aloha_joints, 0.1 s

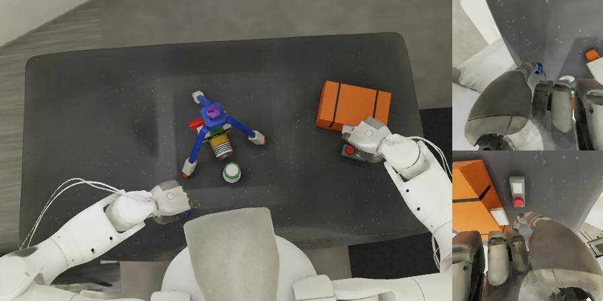R joints 18 -80 58 98 -132 5 24, 415 -365 87, 10 -3 -99, -90 -42 -8, 0, tips -41 -94 187, -39 -97 187, -23 -77 97, -4 -81 91, 15 -88 82. L joints 77 -69 -18 119 -128 3 13, 281 119 67, -5 -15 -99, 57 -81 9, 12, tips -40 87 193, -40 108 193, -21 75 100, -1 76 94, 18 83 84. Camera 75 26 1538, 24 -2 -97, -10 -100 0
[1.340, -1.209, -0.314, 2.082, -2.229, 0.048, 0.236, 0.12, -0.040, 0.087, 0.193, -0.040, 0.108, 0.193, -0.021, 0.075, 0.100, -0.001, 0.076, 0.094, 0.018, 0.083, 0.084, 0.314, -1.401, 1.009, 1.706, -2.305, 0.095, 0.418, 0.00, -0.041, -0.094, 0.187, -0.039, -0.097, 0.187, -0.023, -0.077, 0.097, -0.004, -0.081, 0.091, 0.015, -0.088, 0.082]

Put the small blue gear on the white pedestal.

[1.334, -1.181, -0.304, 2.073, -2.198, 0.042, 0.210, 0.06, -0.040, 0.086, 0.193, -0.040, 0.108, 0.193, -0.021, 0.075, 0.100, -0.001, 0.076, 0.094, 0.018, 0.083, 0.084, 0.314, -1.401, 1.009, 1.706, -2.305, 0.095, 0.418, 0.00, -0.041, -0.093, 0.187, -0.039, -0.096, 0.186, -0.023, -0.077, 0.097, -0.004, -0.081, 0.091, 0.015, -0.088, 0.082]
